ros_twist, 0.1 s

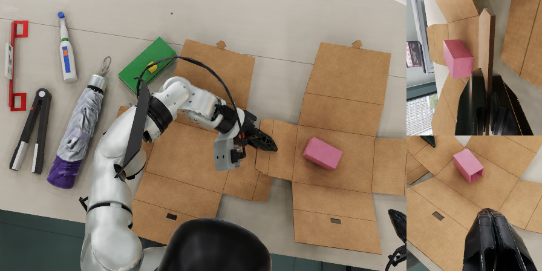R 218 -264 128, 57 58 -59, 71 -70 0, 0. L 281 -42 43, -9 -88 -47, -7 48 -87, 3. Camera 77 26 922, 21 7 -98, 33 -95 0

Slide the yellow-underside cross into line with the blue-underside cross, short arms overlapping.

right_twist: {linear: {x: 0.000, y: 0.000, z: 0.000}, angular: {x: 0.00, y: 0.00, z: 0.00}}
right_gripper: {position: 0.000}
left_twist: {linear: {x: -0.018, y: 0.071, z: 0.003}, angular: {x: 0.01, y: 0.00, z: -0.21}}
left_gripper: {position: 0.000}
